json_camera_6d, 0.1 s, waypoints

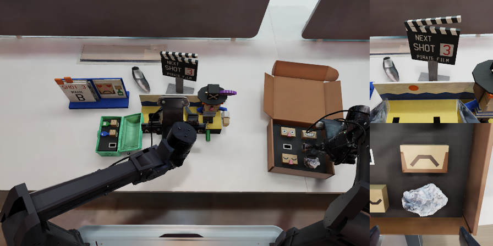R 433 111 814, -1 40 92, 99 14 -5, 71. L -30 -45 729, 1 -71 70, 100 1 0, 56. Camera 876, 1 -46 -89
{"right": {"position": [0.433, 0.111, 0.814], "rotation": [0.147, -0.905, 0.398, 0.989, 0.138, -0.052], "gripper": 0.071}, "left": {"position": [-0.030, -0.045, 0.729], "rotation": [0.002, -0.704, -0.710, 1.000, 0.006, -0.003], "gripper": 0.056}}

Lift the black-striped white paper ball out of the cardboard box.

{"right": {"position": [0.433, 0.112, 0.836], "rotation": [0.145, -0.907, 0.395, 0.989, 0.135, -0.053], "gripper": 0.072}, "left": {"position": [-0.030, -0.045, 0.728], "rotation": [-0.003, -0.701, -0.714, 1.000, 0.001, -0.004], "gripper": 0.056}}
